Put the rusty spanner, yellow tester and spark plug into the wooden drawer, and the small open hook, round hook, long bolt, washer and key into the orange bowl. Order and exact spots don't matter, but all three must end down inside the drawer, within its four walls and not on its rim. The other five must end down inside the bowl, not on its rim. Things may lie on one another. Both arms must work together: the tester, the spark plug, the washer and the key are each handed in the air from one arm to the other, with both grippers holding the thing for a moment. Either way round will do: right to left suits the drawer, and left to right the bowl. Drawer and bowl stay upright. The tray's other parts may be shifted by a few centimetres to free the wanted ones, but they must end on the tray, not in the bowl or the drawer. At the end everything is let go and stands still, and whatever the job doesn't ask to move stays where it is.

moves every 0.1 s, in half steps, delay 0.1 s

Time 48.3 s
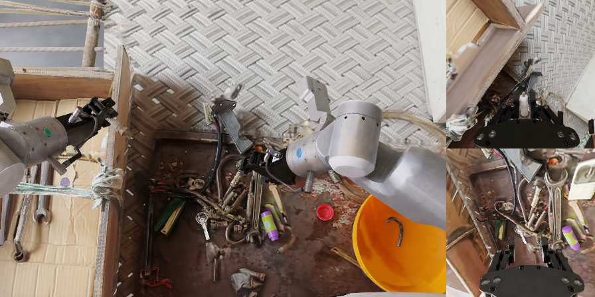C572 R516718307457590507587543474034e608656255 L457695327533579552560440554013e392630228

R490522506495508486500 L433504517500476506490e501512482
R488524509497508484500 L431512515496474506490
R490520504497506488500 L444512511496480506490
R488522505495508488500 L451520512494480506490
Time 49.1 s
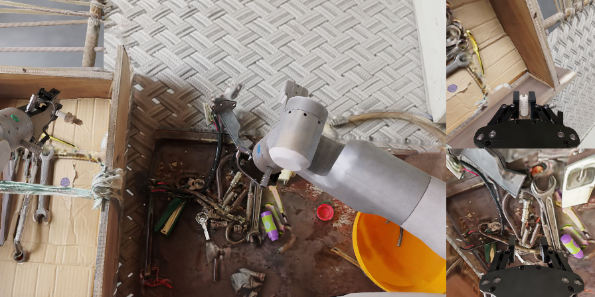C572 R513729310478597505590522461034e593658261 L433703332507585552546451574013e395639226

R492516504498504490500 L498544502486494501490
R494520506497506488500 L502558500482496501490e539552524
R490522506497508486500 L504566498480496503490e545556526
R490520506497508488500 L512566497480494499490
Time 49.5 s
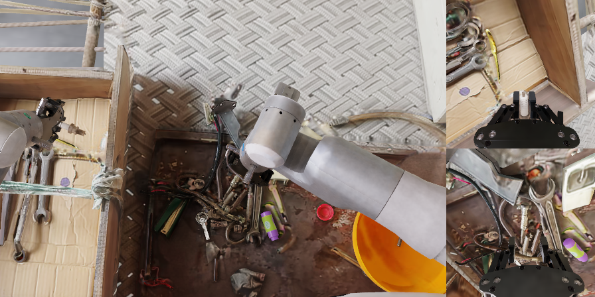C572 R512734311488599503589512456034e585658264 L431717331502592539543464583013e402648231

R492516506498506490500 L510562498482496499490
R496514504498504490500e473486517 L508554500484498501490
R496512504498504492500e477484517 L506542500486498501490
R496506506 L506526500492500500490
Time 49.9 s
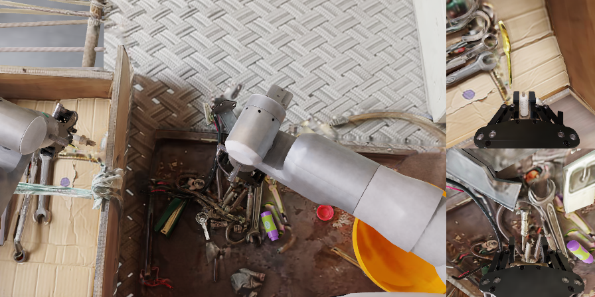C572 R510737311495600501588505452034e579657266 L433728330501596528541474587013e408654236

R496504504500502496500 L504520500494500500490
R498504502 L502522500494500500490
R498502502 L502520500494500502490
R500502502500502498500 L502516500494498502490
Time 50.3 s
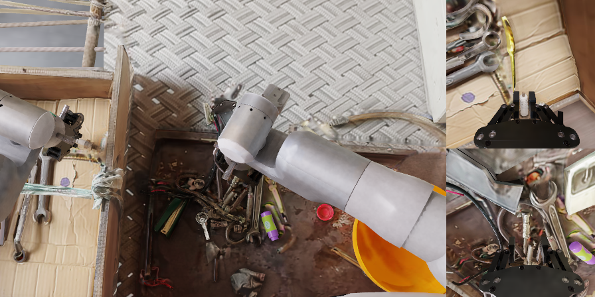C572 R510738312498600500587502450034e576656267 L434734329501598522541480589013e411656240

R498502502 L502514500
R498502502 L500512502496500500490
R500502502500500498500 L500514500
R500502502 L502510502496500500490
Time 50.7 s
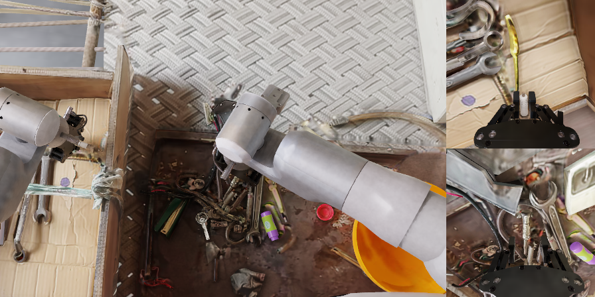C572 R510739312499600500586501450034e575656268 L434737329500598519540483590013e413657241

L502506500
hold
hold
hold
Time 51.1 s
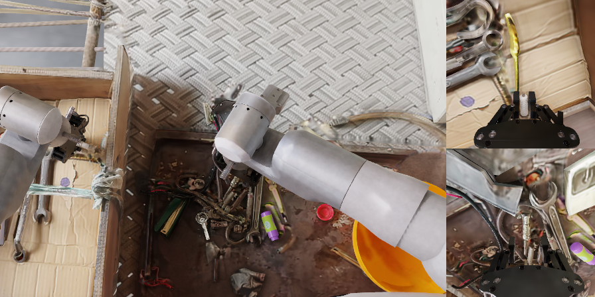C572 R510739312499600500586501449034e574656268 L434738329500599517540484590013e414657242

R500504504500500498485 L500500502500500500514
R502508504500500498485 L500500502500500500513
R502510504500500500491 L500500500500500500510
R504512504
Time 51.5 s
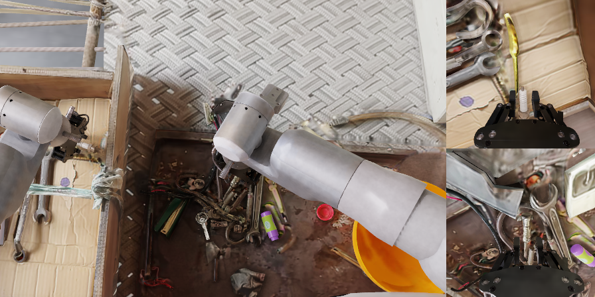C572 R510740313500600500586500450022e574656268 L434738329500599517540484590022e414657243

R502512502
R500512500
R500514498
R500514496
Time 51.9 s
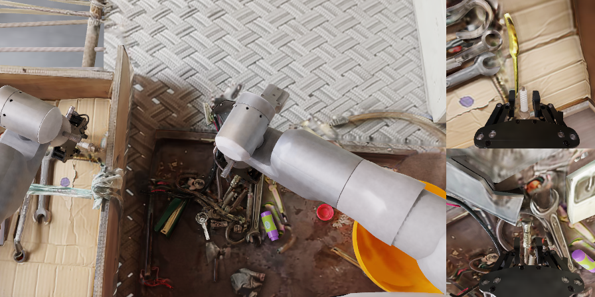C572 R510742314500600500586500450020e573656268 L434738329500599517540484590024e414657243

R500514496
R500516498
R500514498
R500514496
